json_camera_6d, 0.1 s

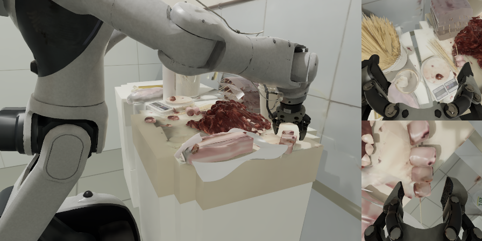R 353 44 742, 24 74 63, 87 12 -48, 70. L -22 -409 1194, 81 51 29, 11 36 -93, 121. Camera 355, 0 -94 -34
{"right": {"position": [0.353, 0.044, 0.742], "rotation": [0.434, -0.663, 0.610, 0.867, 0.124, -0.482], "gripper": 0.070}, "left": {"position": [-0.022, -0.409, 1.194], "rotation": [0.581, -0.779, -0.234, 0.109, 0.360, -0.926], "gripper": 0.121}}

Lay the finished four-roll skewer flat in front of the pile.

{"right": {"position": [0.357, 0.062, 0.759], "rotation": [0.437, -0.661, 0.610, 0.867, 0.129, -0.481], "gripper": 0.071}, "left": {"position": [-0.022, -0.409, 1.194], "rotation": [0.581, -0.779, -0.234, 0.109, 0.360, -0.926], "gripper": 0.121}}
